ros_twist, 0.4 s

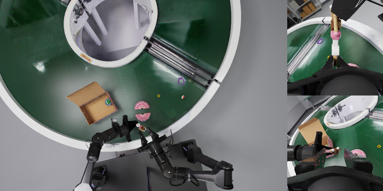R 233 -58 265, 87 28 -41, 10 -90 -42, 42. L 283 -17 205, 10 -88 -46, -87 15 -47, 6. Camera 380 -85 1189, 4 -2 -100, -26 -97 1

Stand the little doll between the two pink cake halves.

right_twist: {linear: {x: 0.000, y: 0.000, z: 0.000}, angular: {x: 0.00, y: 0.00, z: 0.00}}
right_gripper: {position: 0.043}
left_twist: {linear: {x: 0.000, y: 0.001, z: 0.001}, angular: {x: -0.01, y: 0.01, z: 0.00}}
left_gripper: {position: 0.000}
